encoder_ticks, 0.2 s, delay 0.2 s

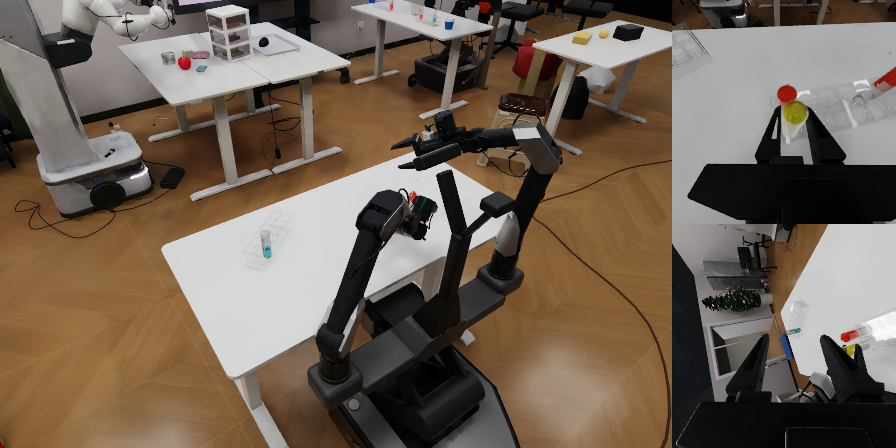R joints 29 83 -66 5 8 83, 334 -133 293, 71 56 -42, -31 -29 -91, 63. L joints -70 123 -71 -6 55 -41, 282 -48 106, 89 -9 -45, -10 -99 1, 28. Camera -539 693 995, 64 -43 -64, -56 -83 0
2377,2998,1294,2105,2135,2989,63,1247,3450,1243,1975,2669,1576,28

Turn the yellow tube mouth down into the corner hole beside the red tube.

2377,2998,1294,2105,2135,2989,64,1246,3457,1268,1936,2671,1580,0
